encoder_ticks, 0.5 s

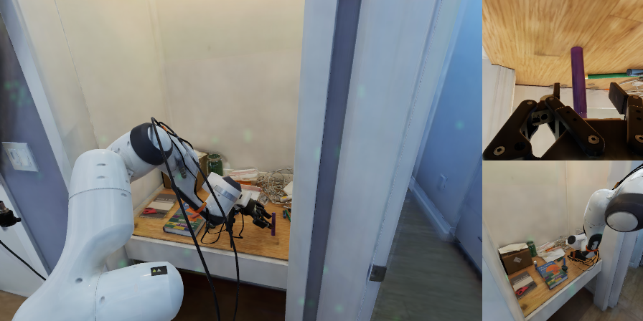R joints 53 51 -44 -109 -42 156 118, 682 48 69, 44 -62 -65, 81 58 0, 63. Camera -88 -355 764, 74 53 -42, 57 -82 -3
2655,2628,1550,809,1568,3817,3392,63

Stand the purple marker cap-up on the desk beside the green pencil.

2761,2507,1527,740,1568,3718,3384,62
